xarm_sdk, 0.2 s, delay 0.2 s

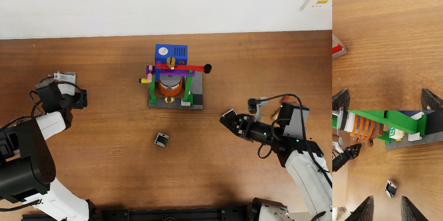R 282 -167 154, 49 74 -46, 5 -54 -84, 27. L 463 370 40, 76 7 -64, -3 -99 -14, 73. Camera 70 30 787, 37 -2 -93, -3 -100 1
right.set_servo_cartesian([282.3, -166.7, 153.8, -118.6, -17.6, -24.0])
right.set_gripper_position(229)
left.set_servo_cartesian([463.1, 370.2, 39.8, -167.6, -48.7, -11.0])
left.set_gripper_position(621)

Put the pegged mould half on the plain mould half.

right.set_servo_cartesian([282.3, -166.7, 153.8, -118.5, -17.6, -24.0])
right.set_gripper_position(228)
left.set_servo_cartesian([480.2, 428.0, 54.2, -177.4, -58.1, 15.3])
left.set_gripper_position(630)
